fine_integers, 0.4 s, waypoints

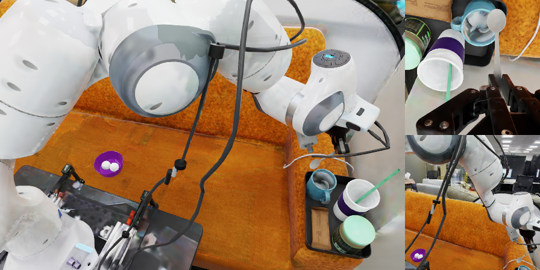R 492 -598 398, 12 -37 -92, 95 31 0, 12. Camera -74 -383 1065, 57 20 -79, 33 -94 0
49182,-59847,39841,16472,22571,-3339,1212

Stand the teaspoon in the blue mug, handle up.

48451,-64537,39402,15371,21870,-4174,0
